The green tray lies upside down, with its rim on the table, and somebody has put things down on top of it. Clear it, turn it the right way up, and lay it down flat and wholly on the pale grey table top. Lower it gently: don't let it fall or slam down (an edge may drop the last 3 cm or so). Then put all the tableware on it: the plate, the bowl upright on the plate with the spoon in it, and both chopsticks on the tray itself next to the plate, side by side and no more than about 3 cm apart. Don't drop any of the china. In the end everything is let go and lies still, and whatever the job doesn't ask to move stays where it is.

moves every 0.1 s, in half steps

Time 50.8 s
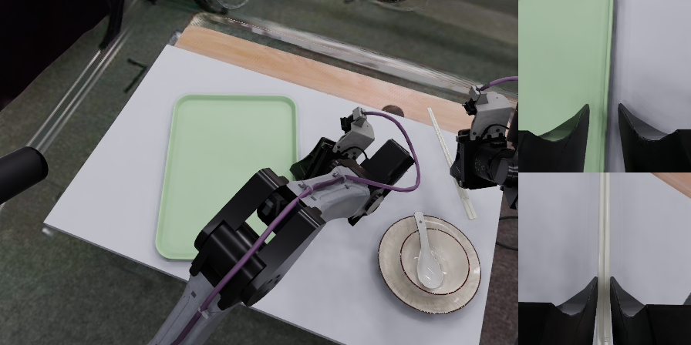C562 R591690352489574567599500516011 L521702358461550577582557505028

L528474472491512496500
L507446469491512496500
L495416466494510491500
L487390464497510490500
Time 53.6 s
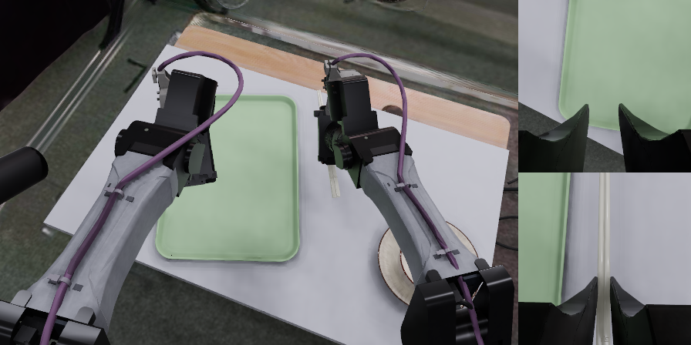C562 R531689362495575566600501507011 L469670337490585551598502518029

R426502486504514499490 L382444477496510524500
R439502489504512499490 L403440486502512524500
R443510480502512499490 L404434488504514524500
R447516472502514499490 L396434481502512522500
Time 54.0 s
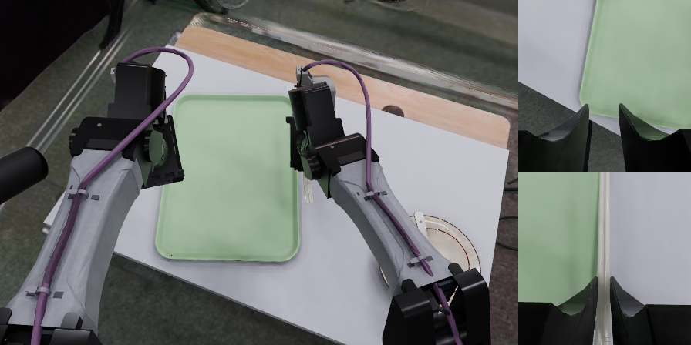C562 R520689359496574567600502505011 L458668335492588547598497522029

R442524461502516499490 L383434479500510523500
R454518464499512498490 L405440483501514527500
R469508477502510499490 L408442480500516525500
R485502489506512500490 L401446476496516524500
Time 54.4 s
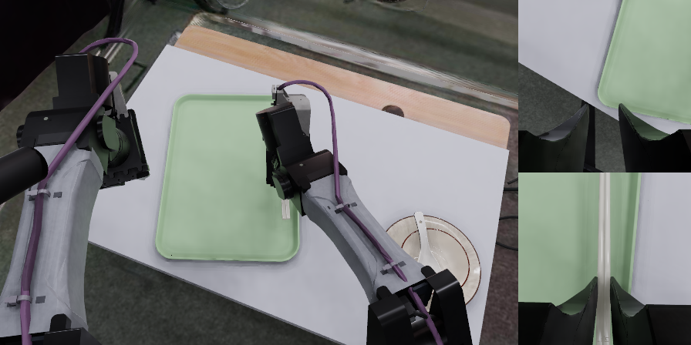C562 R511695353497575566600502503011 L447662333494589545596493526029

R493512489506512498490 L390448475494514524500
R497508490503510497490 L406458481494516526500
R492504494504506499490 L418468480492518527500
R493506498506506498490 L424470478491518527500
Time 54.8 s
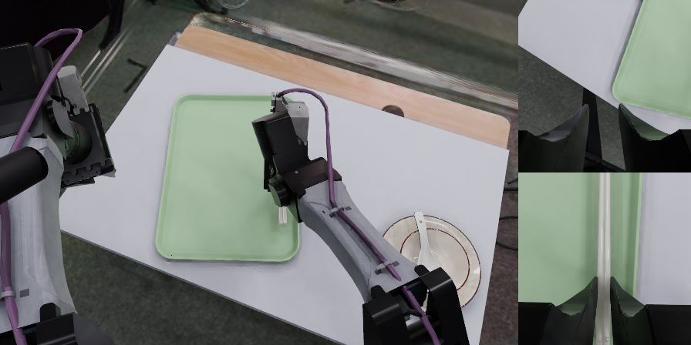C562 R510698353499575566600502500011 L438658331496590544595490529029

R499512498504506499490 L426470476491516527500
R501516496 L430472479492518527500
R501514496 L436474477493518529500
R501514496 L441476478493518529500
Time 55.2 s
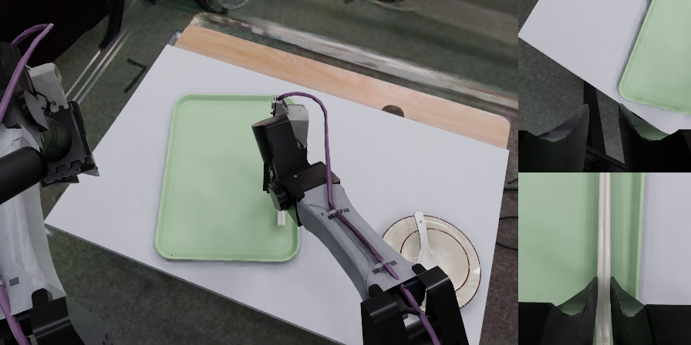C562 R510700353499574567600502499011 L433656331498590543595488530029

R501516496 L445478477491518529500
R501516496 L443478478491516529500
R501520496 L442478476491516529500
R502520493 L444480475491516529500
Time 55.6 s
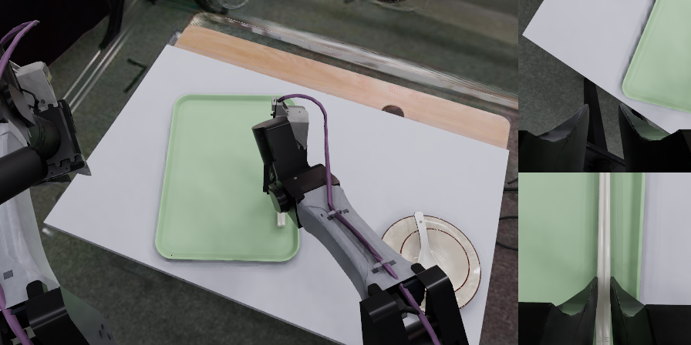C562 R510701353498574567600503499011 L430655330499591542594487531029

R501518496 L450482476492518531500
R500516494 L457484478492518531500
R501516496 L459484478492518531500
R501516496 L459484478492516531500
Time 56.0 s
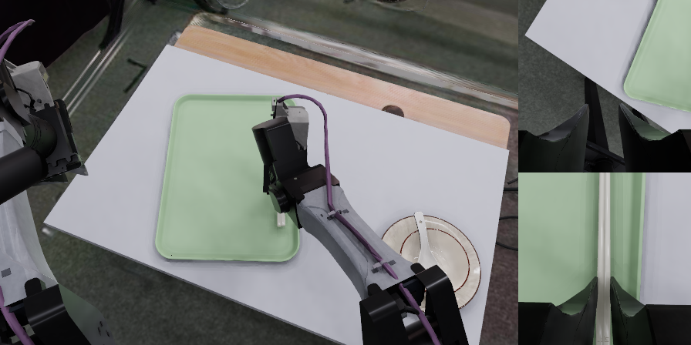C562 R510701353499574567600503499011 L429655330499591542594487530029

R501516496 L459484478492516531500
R500514494 L460486479493516531500
R501512496 L464492482494514526500
R501506498 L471494485495512522500
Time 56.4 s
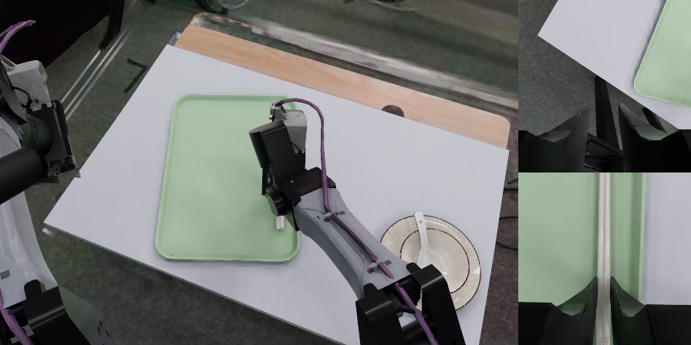C562 R510703352501574567600501498011 L427654329495591540596494527029

L478494487496510517500
L485492491497508513500
L492492494500504508500
L498492499
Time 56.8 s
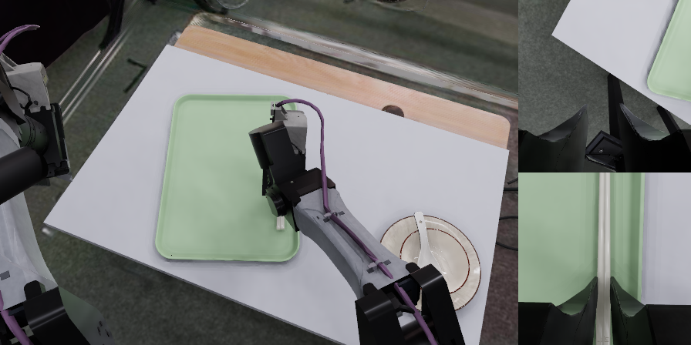C562 R510703352501574567600501497011 L424654328491592538597500523029

L502496499
L504498501
L504500501
L502502501
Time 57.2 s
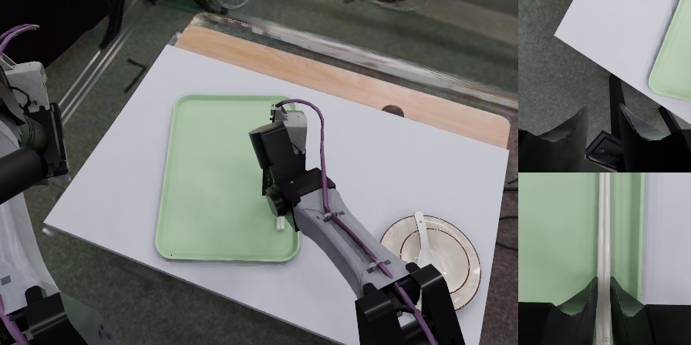C562 R510703352501574567600501497011 L424653327490591539597501523029

L502502501
L502502501
hold
R500498500500498500515
R500498500500498500515
R500498500500498500513
hold
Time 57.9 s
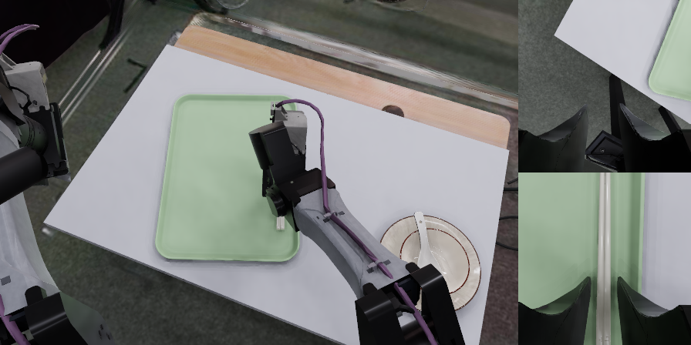C562 R510703352501574567600501497025 L424653327490591539597501523029

hold
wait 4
R499472488
R500446475
R506422466501500502500
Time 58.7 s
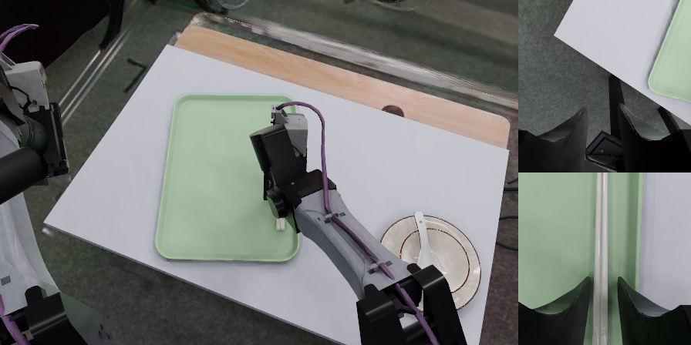C562 R511703349502576565600500498025 L424653327490591539597501524029

R505402464503502505500
R528386458505504517500
R555382449503506528500
R565396448500508533500
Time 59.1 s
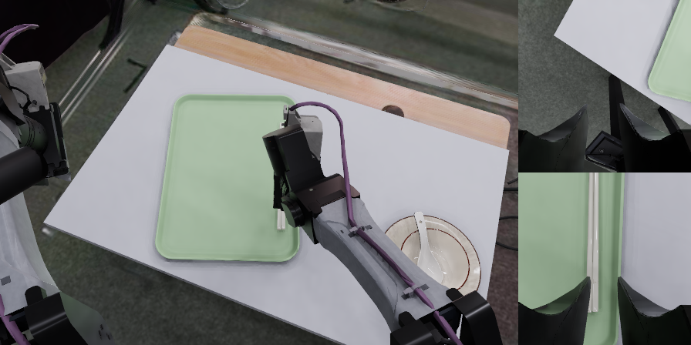C562 R516691340497577563600505498025 L424653327490591539597501524029

R574410460500510533500
R567426462500510533500
R536450472498506525500
R534452471498504525500
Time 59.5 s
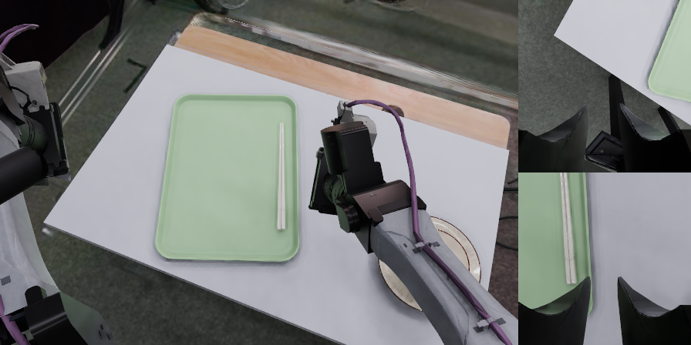C562 R527683335491578562598517493025 L424653327490591539597501524029

R544454464499504527500
R562448453497506530500
R546448470500506525500
R541452469501506527500
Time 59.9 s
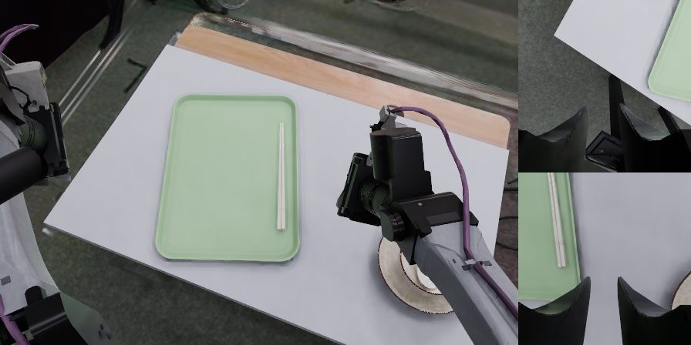C562 R537679329485578561596527489025 L424653327490591539597501524029

R545464459497504528500
R557468450495506530500
R545466466498506525500
R542466464500504525500
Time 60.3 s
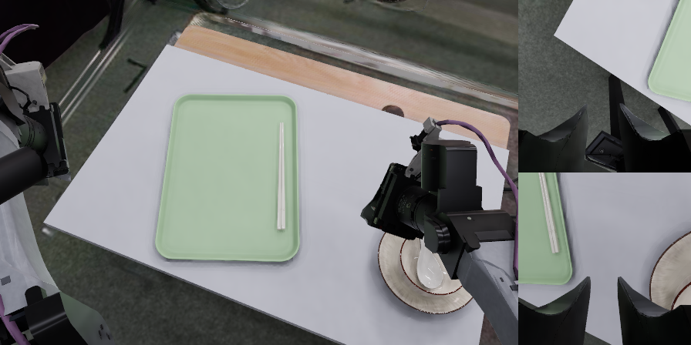C562 R546677323478578559591538484025 L424653327490591539597501524029

R545470457499502527500
R559472448495504530500
R544472462500502523500
R538470463502500524500
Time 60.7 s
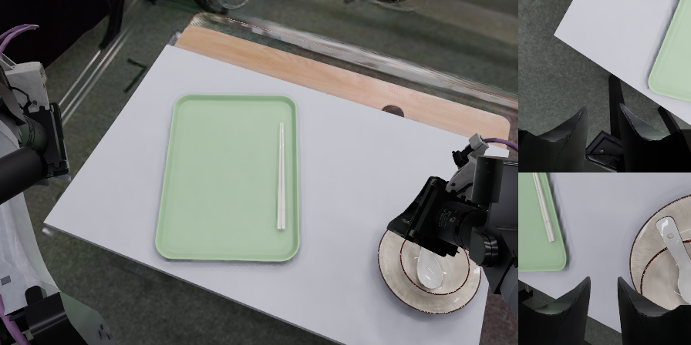C562 R556676317472577558585548478025 L424653327490591539597500524029

R543474458501498527500
R557474450499500529500
R542474464502498522500
R538474463504496522500
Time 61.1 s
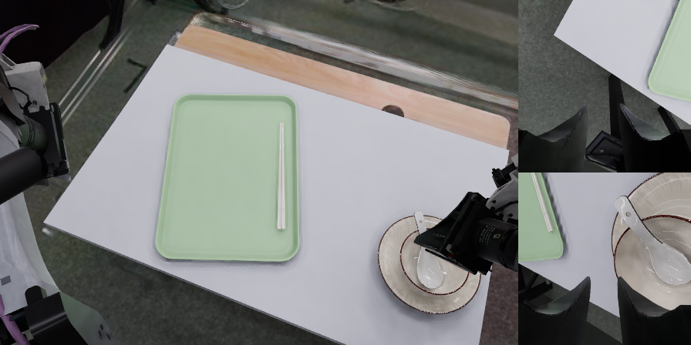C562 R566676310464575556578557473025 L424653327490591539597500524029

R543476458502496524500
R557478450501500527500
R540478465505498519500
R537484468506496521500
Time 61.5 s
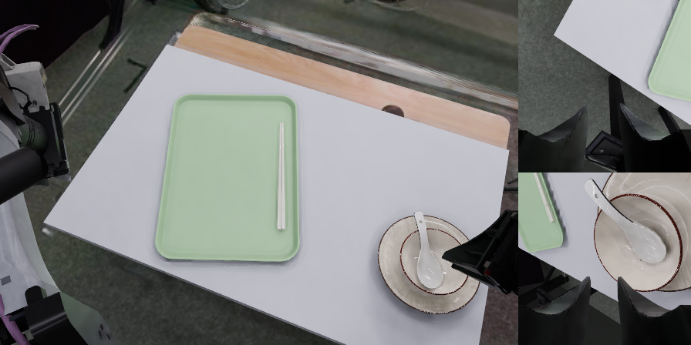C562 R575675303458572555570564469025 L424653327490591539597500524029

R544494462504496524500
R559502458503500526500
R545502476503498520500
R542504479505496519500
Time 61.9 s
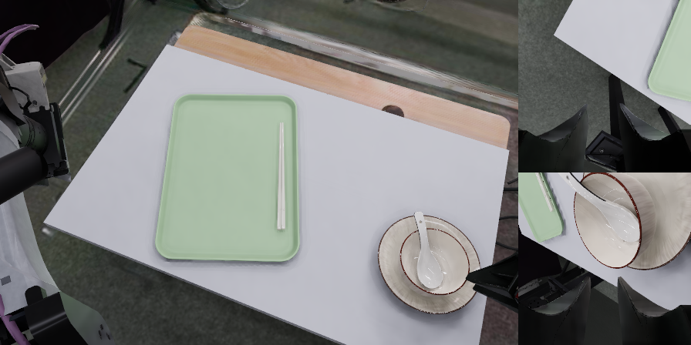C562 R583677295450569553561571464025 L424653327490591539597500524029

R552504478507498521500
R570510474508502523500
R554504486510500514500
R551510489512498513500
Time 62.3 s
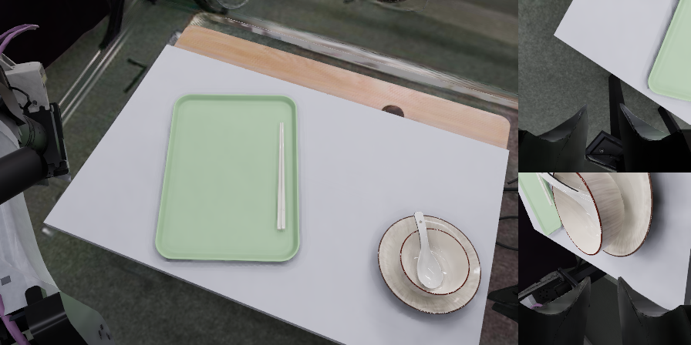C562 R591681289444564553551576461025 L424653327490591539597500524029

R554514486510500516500
R556520485508500516500
R541530498509500512500
R522532513512500507500
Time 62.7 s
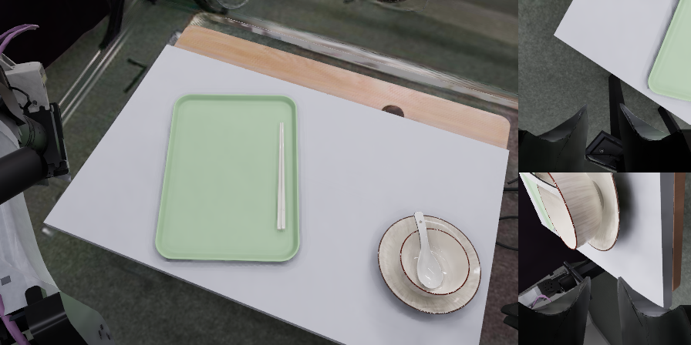C562 R597687286439560552544580459025 L424653327490591539597500524029

R504530524511500503500
R492528527509502504500
R482524519504502507500
R475522515499502513500
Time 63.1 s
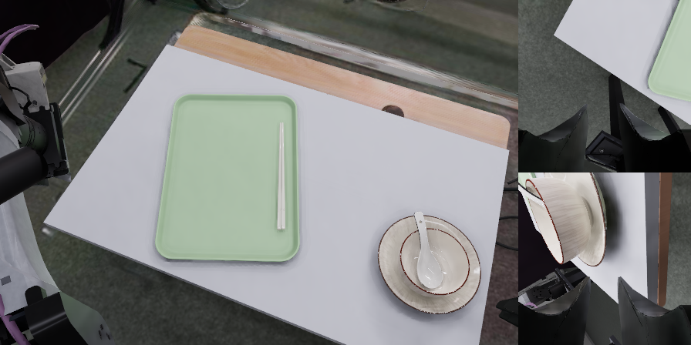C562 R598692289441559556547581464025 L424653327490591539597500524029

R475518515497502513500
R478514512497502513500
R480512511497502513500
R480512511499502511500
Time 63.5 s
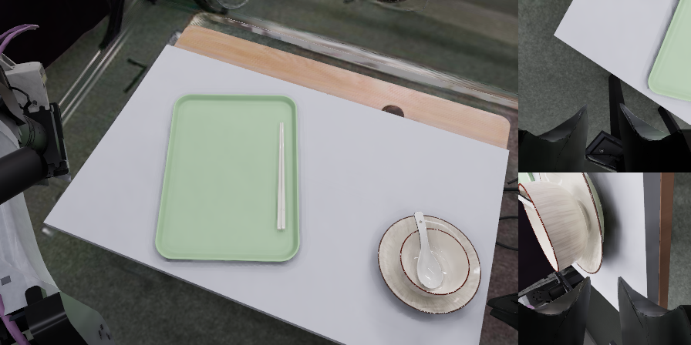C562 R596695290441558555546581464025 L424653327490591539597500524029

R480514511499502511500
R480510509497502511500
R485506506497502511500
R487502505497502511500
